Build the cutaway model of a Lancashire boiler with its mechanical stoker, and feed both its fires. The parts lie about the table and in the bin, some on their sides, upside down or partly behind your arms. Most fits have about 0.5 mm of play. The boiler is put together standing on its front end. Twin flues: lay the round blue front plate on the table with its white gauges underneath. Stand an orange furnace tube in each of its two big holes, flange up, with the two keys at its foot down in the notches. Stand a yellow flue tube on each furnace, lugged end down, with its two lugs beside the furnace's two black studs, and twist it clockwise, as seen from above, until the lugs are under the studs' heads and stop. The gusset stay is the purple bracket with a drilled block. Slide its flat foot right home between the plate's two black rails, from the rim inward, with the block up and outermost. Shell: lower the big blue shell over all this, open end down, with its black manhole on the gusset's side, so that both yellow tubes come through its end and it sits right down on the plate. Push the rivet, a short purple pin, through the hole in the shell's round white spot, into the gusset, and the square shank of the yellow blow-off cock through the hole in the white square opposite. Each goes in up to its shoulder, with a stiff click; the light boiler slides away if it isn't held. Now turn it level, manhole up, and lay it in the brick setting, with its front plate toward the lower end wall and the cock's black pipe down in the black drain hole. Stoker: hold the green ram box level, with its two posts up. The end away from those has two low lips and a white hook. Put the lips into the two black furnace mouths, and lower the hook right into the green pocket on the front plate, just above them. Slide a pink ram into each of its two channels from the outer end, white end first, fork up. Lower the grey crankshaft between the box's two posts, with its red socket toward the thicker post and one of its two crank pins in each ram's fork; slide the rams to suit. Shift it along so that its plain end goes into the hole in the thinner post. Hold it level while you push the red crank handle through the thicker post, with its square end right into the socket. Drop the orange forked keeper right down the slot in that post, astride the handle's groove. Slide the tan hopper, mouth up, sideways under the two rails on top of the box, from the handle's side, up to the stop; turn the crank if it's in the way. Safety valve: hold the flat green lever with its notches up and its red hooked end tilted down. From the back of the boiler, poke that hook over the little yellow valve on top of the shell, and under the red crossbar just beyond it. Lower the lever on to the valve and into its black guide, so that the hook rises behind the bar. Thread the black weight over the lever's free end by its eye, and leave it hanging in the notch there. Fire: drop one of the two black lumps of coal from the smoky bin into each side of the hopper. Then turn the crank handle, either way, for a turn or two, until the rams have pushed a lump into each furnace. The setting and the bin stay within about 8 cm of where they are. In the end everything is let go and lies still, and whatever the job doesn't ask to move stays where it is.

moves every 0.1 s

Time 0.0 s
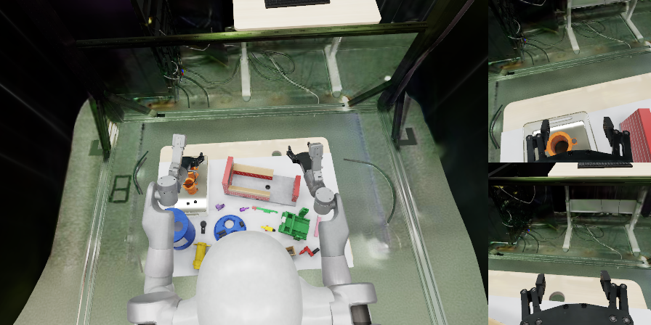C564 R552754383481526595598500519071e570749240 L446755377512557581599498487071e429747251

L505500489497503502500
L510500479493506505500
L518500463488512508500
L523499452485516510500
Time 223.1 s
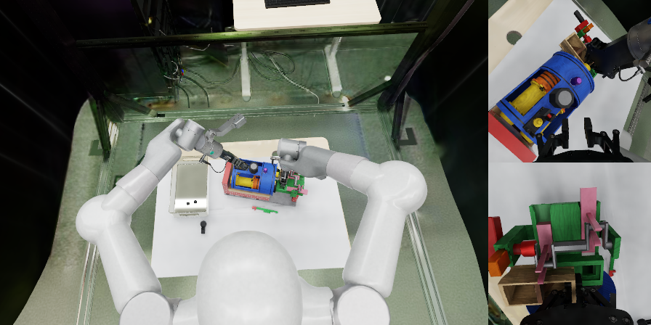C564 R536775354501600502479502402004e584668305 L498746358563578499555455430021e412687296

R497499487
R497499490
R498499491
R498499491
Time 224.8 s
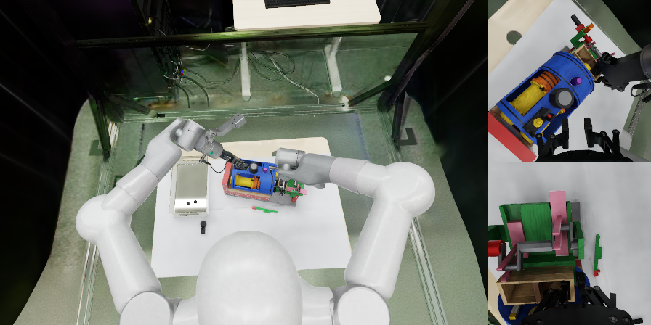C564 R534775346501600501479501402013e587666304 L498746358563578499555455430021e412687296

hold
hold
hold
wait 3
R501490500500500500511
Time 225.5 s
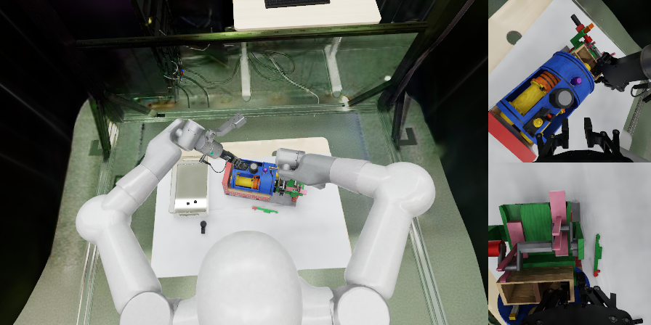C564 R535775346501600501479501402014e587666304 L498746358563578499555455430021e412687296

R500480500500500500511
R497475496500500500508
R495476491
R486476475
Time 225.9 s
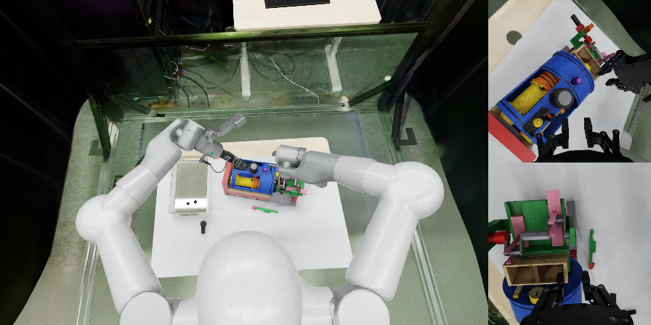C564 R533766343501600501478501402023e589661302 L498746358563578499555455430021e412687296

R479477463e503482493
R472485453e501488496
R474491452501500499500
R476516457
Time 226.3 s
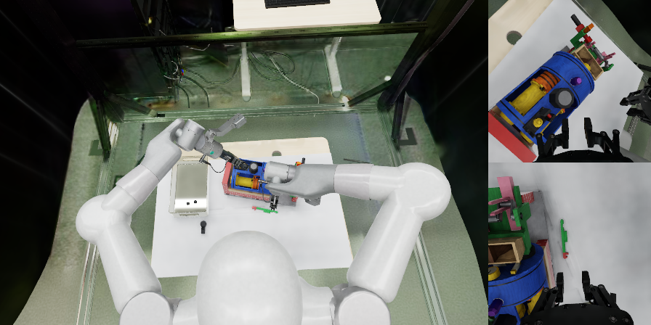C564 R524761326502600503477503403023e589660301 L498746358563578499555455430021e412687296

R480538466e485517512
R493552482e481513512
R507555499
R515552510499501499500
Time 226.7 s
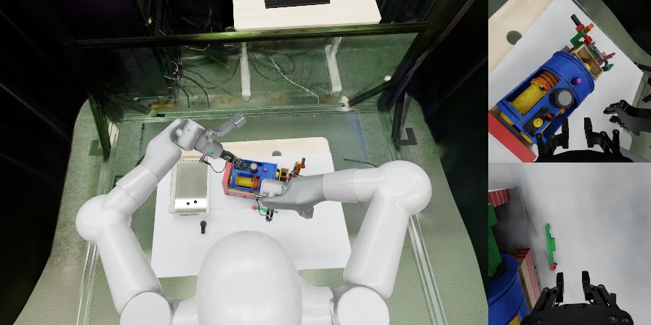C564 R522780322501600503478503403023e585667305 L498746358563578499555455430021e412687296

R516547513
R516540517e492517505
R516537517
R513530515
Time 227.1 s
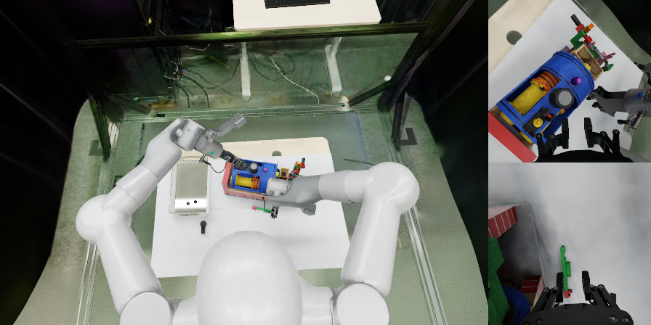C564 R528795330501600502477502403023e582674307 L498746358563578499555455430021e412687296

R511525512
R506514506e502513500
R502506500e504509499
R498502497
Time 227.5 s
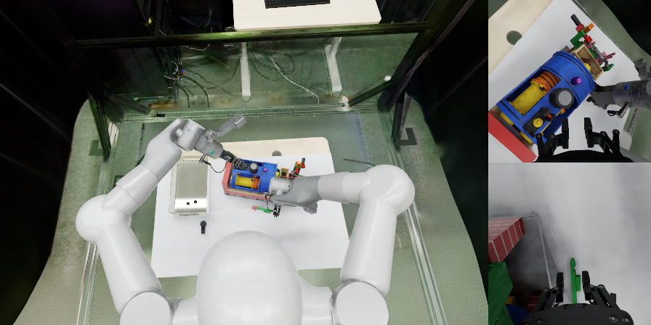C564 R530800332501600502477502403023e582678307 L498746358563578499555455430021e412687296

hold
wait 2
R500507500
R500512500
R499514499
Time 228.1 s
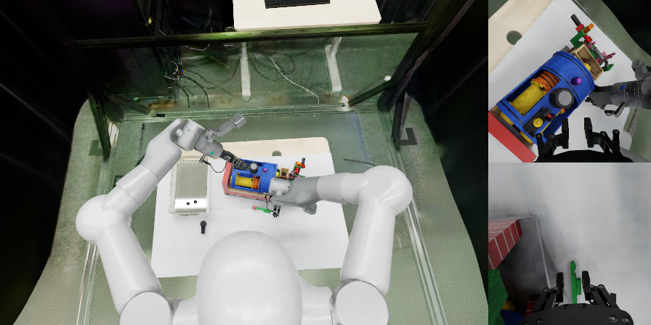C564 R530803332501600501477502403023e582680307 L498746358563578499555455430021e412687296

R500512499e502514498
R500510500e504514498
R499509498
R500508499
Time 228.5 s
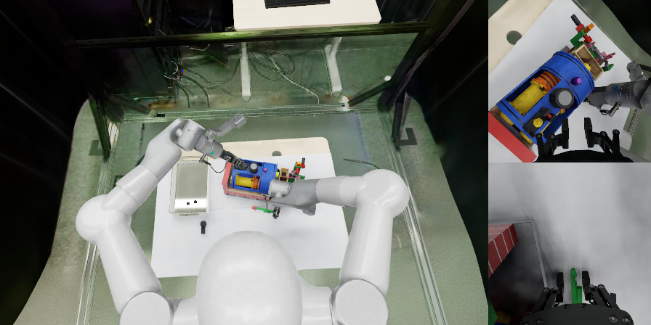C564 R531807332501600501477502403023e582685307 L498746358563578499555455430021e412687296

R500508499
R499507499
R499505499
R500502500
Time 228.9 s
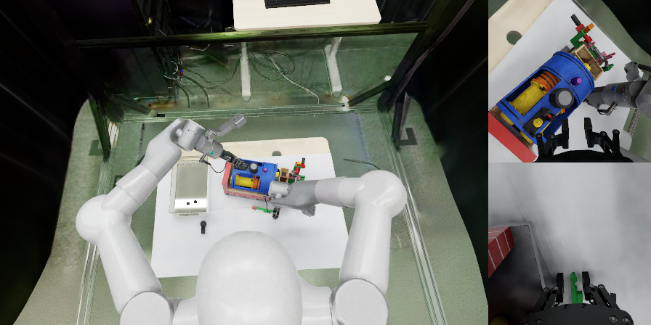C564 R530809332501600501476502403023e581686307 L498746358563578499555455430021e412687296

hold
hold
R499501499499500500476
R499501499499500500476
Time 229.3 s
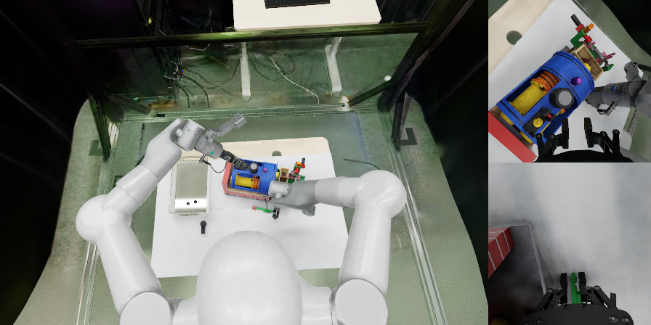C564 R530809332501600501476501403010e581686307 L498746358563578499555455430021e412687296

R500500500500500500486
R500500499500500501494
R500500499500500501494
R500500500500500500494
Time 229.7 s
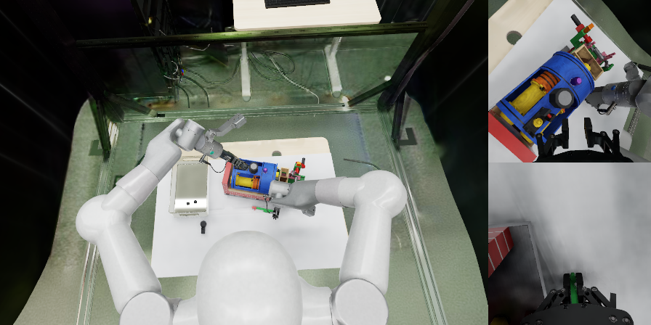C564 R530809332500600501476501403007e581686307 L498746358563578499555455430021e412687296

R500500500
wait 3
R500491499
R500481499
R499478497500504500494
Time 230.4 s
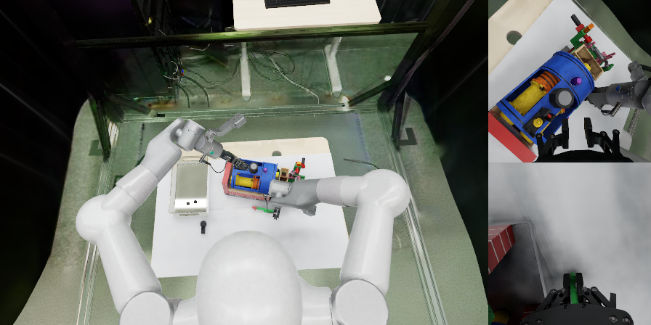C564 R531805331501600501476501403007e583684306 L498746358563578499555455430021e412687296

R497480494500509501494
R496488486500514501494
R495494481501518501494
R493499474499521501494
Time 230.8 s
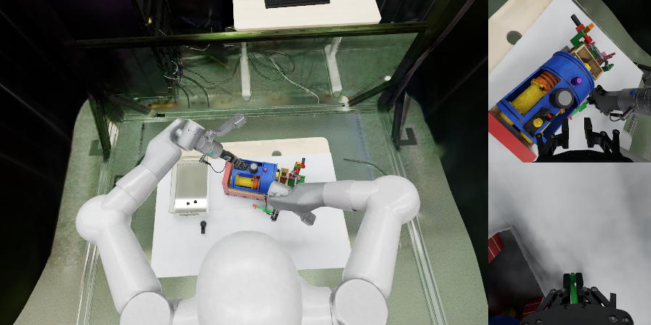C564 R529800326501600501454502411007e589686304 L498746358563578499555455430021e412687296

R493500472499523501494e508507495
R492500472500525501494e504503497
R494499475500526499494
R489500477499528500494
